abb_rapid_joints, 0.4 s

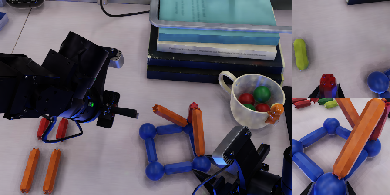R joints 18 105 17 63 -35 -15, 296 -97 20, 51 78 -37, 83 -55 0, 34. L joints -32 98 60 -15 -7 -17, 372 89 62, 53 -22 -82, -24 -96 10, 16. Camera -41 -26 609, 63 6 -77, 10 -100 0
T_ROB_R: MoveAbsJ [17.5,105.1,17.1,63.0,-34.8,-15.5], vmax, fine, tool0;
T_ROB_R: g_MoveTo 33.6;
T_ROB_L: MoveAbsJ [-32.0,97.9,60.0,-14.5,-7.1,-17.0], vmax, fine, tool0;
T_ROB_L: g_MoveTo 16.4;

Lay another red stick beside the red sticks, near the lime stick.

T_ROB_R: MoveAbsJ [17.5,104.9,17.1,62.2,-34.6,-15.6], vmax, fine, tool0;
T_ROB_R: g_MoveTo 0.0;
T_ROB_L: MoveAbsJ [-28.1,105.8,76.7,-41.6,-2.3,-20.7], vmax, fine, tool0;
T_ROB_L: g_MoveTo 0.0;
